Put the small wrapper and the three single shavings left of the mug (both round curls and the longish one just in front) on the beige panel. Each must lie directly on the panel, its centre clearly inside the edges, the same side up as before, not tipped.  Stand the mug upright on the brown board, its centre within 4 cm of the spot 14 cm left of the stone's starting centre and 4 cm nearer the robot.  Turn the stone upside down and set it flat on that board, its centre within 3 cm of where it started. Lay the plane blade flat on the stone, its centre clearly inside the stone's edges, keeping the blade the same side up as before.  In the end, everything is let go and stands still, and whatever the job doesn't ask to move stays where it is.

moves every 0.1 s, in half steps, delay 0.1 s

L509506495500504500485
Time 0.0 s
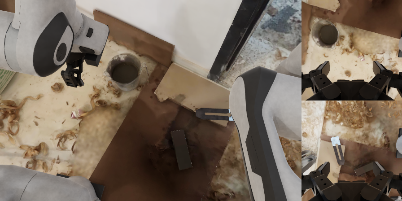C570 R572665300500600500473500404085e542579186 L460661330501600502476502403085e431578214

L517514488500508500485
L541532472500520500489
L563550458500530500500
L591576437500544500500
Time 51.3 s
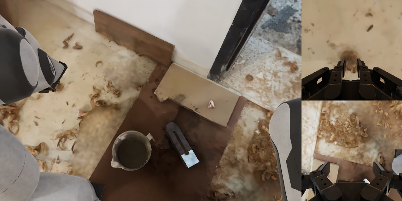C570 R595675286500600500475500403085e540580184 L412731351499600501458501409022e437579285

L603424475
L634438466498498498490
L663458459
L680474456496500498490
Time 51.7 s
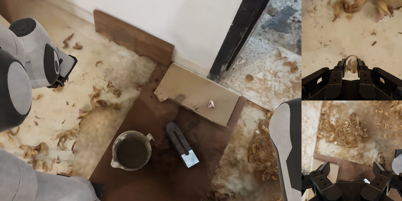C570 R595675286500600500475500403085e540580184 L429722350500600502457502410022e439575276

L686484455
L685488457496500502490
L681490461
L677490464498500504490
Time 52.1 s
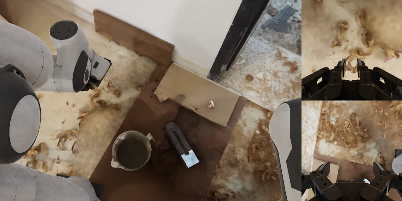C570 R595675286500600500475500403085e540580184 L459721346501600501455502411022e444573271

L674490468
L674492474
L673494480498498504490
L675500482495500506490
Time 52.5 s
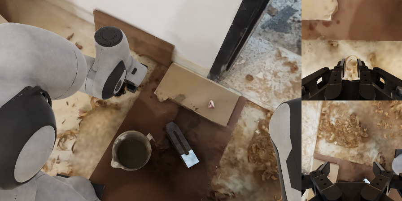C570 R595675286500600500475500403085e540580184 L488720341503600502454503412022e451574271

L674504486495500506490
L676508488495498508490
L678508491497498508490
L678510493497498508490
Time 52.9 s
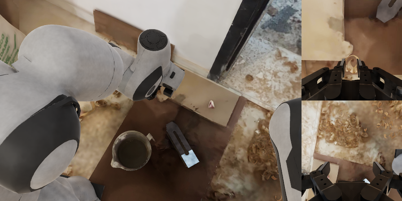C570 R595675286500600500475500403085e540580184 L516719337503600501452502413022e459577274

L670512494499498508490
L659514497499498508490
L631522502499498508490
L606528507499496508490
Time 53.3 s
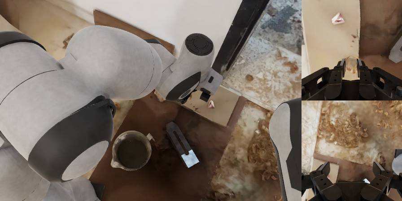C570 R595675286500600500475500403085e540580184 L542720333504600500450502413022e469582279

L565538513499496508490
L537544516501496508490
L512542515501496508490
L503536514503496508490
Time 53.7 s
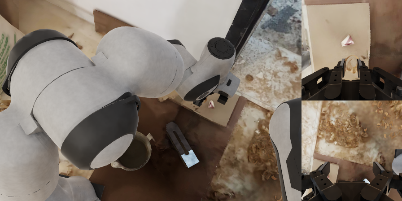C570 R595675286500600500475500403085e540580184 L550726333503600499450500414022e476587283

L501524514503496506490
L501514514506496505490
L502506516506496505490
L500502516506496503490
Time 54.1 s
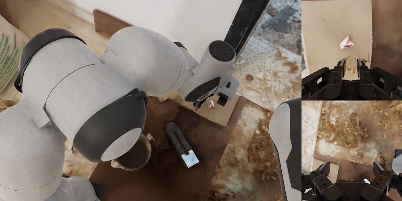C570 R595675286500600500475500403085e540580184 L550729332501600498450499414022e478590285

L500498516506496503490
L501498514506496503490
L499498514506496503490
L499498514506496503490
L499500512506496503490
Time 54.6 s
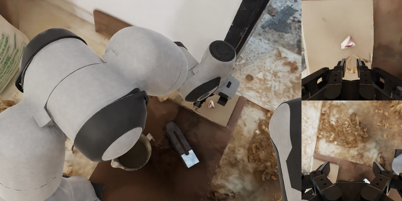C570 R595675286500600500475500403085e540580184 L551729333501600499450499413022e478590285

L499500508
L502502504
hold
hold
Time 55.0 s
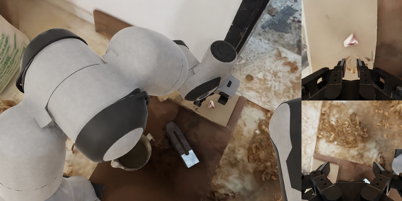C570 R595675286500600500475500403085e540580184 L551729334500600500452500412022e479590285

L500500500500500500527
L500500500500500500527
L498498500500500500526
L500498500500500500518
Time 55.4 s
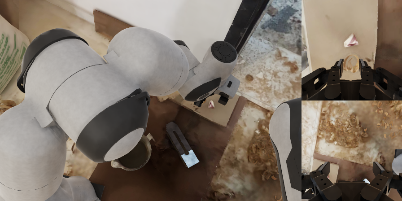C570 R595675286500600500475500403085e540580184 L551729334500600500452500412041e479590285

L500498500500500500509
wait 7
L498494500
L498488500
L496474500
L492460501
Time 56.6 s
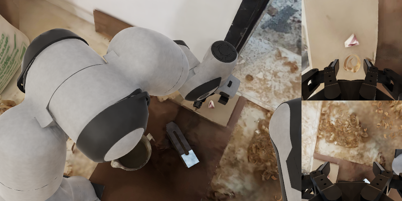C570 R595675286500600500475500403085e540580184 L551729335500600501452501412050e478590284

L469448509
L444440514
L403446526
L368456534496504504500
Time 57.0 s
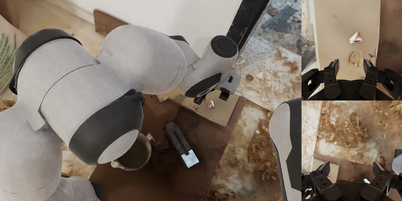C570 R595675286500600500475500403085e540580184 L548723339501600503453503412050e475587283

L335472541496504504500
L317482543494504501500
L311488542494504499500
L315490543494504497500
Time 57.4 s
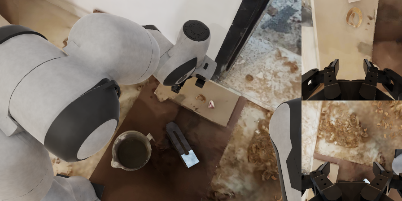C570 R595675286500600500475500403085e540580184 L524721349498600502453501412050e466583283

L322490544496504496500
L328492544496504496500
L333492543499504494500
L334494545499504494500
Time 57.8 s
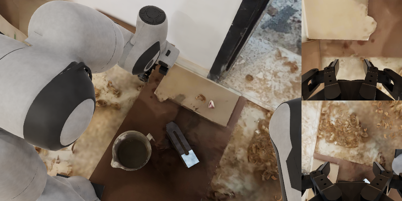C570 R595675286500600500475500403085e540580184 L497721359497600501453499412050e457580284

L334494545499504494500
L336494547499506494500
L349498544499506494500
L361504542499504494500
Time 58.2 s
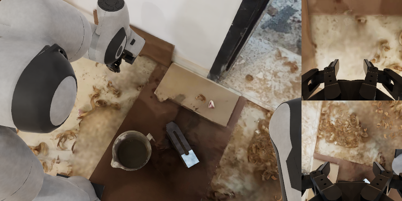C570 R595675286500600500475500403085e540580184 L470721369497600501453499412050e450580286

L392514535499504494500
L416524531499504494500
L453536523499506494500
L478544516499506494500
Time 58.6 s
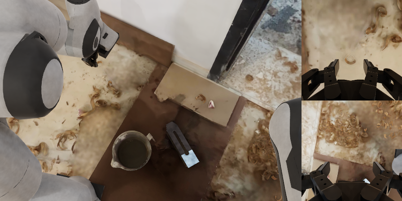C570 R595675286500600500475500403085e540580184 L453722373497600501453499412050e446581289

L497540510499504494500
L505534507499504494500
L506522505499504494500
L506512505499504494500
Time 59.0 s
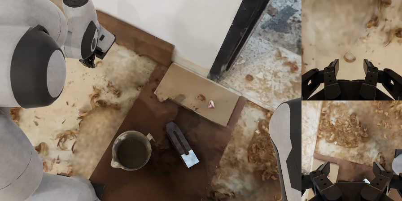C570 R595675286500600500475500403085e540580184 L452727374497600500453499412050e446583292

L506506503499504494500
L506504503501502494500
L506504501499502494500
L506506501499502494500
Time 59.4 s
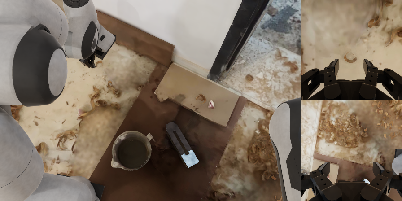C570 R595675286500600500475500403085e540580184 L452727375498600500453499412050e446583293

L504506500499504494500
L502504500
hold
hold
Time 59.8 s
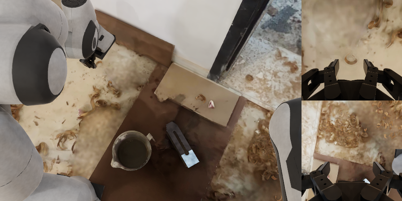C570 R595675286500600500475500403085e540580184 L452727374500600500451500413050e445584293

hold
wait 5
L500508500
L500514500
L502530500
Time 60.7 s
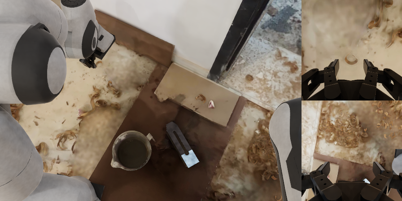C570 R595675286500600500475500403085e540580184 L452728375500600500451500413050e445584294

L502542500
L504544502
L502540502
L502524504
